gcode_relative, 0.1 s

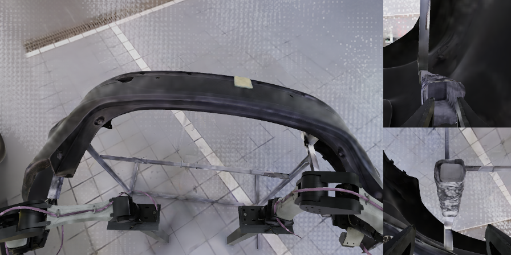R 4 -518 1222, 45 -2 -89, 8 100 1, 62. L 54 660 1082, 94 17 -29, -20 98 -8, 20. Camera -168 11 2097, 52 3 -85, 2 -100 -2

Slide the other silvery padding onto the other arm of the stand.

T1 G91 G1 X0.0 Y0.0 Z0.0 A0.0 B0.0 C0.0 S62.4
T2 G91 G1 X2.5 Y0.3 Z0.2 A0.2 B0.0 C-0.6 S19.7
